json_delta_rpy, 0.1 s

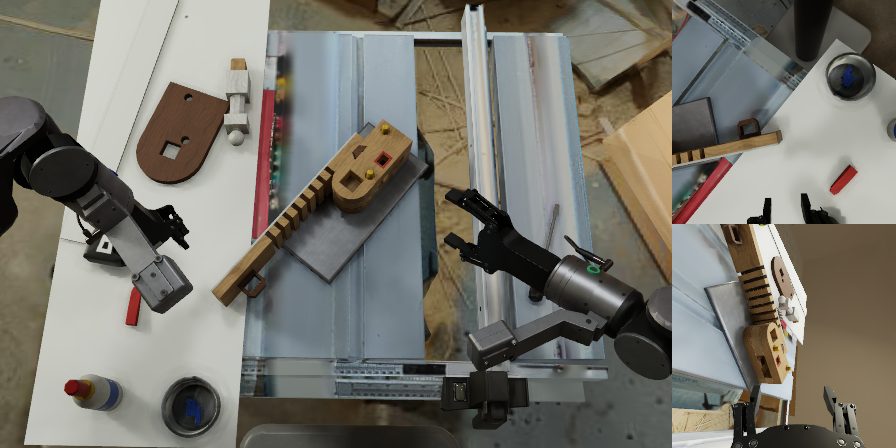R 439 -113 154, 61 70 -37, 42 10 90, 69. L 409 252 101, -8 -22 -97, -64 76 -12, 33. Camera 172 32 909, 33 0 -95, 1 -100 0

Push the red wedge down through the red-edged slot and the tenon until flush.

{"right": {"grip": 1.00}, "left": {"position": {"x": -3.0, "y": 6.8, "z": -3.0}, "rotation": {"roll": 1.0, "pitch": -0.5, "yaw": -3.8}, "grip": 0.48}}
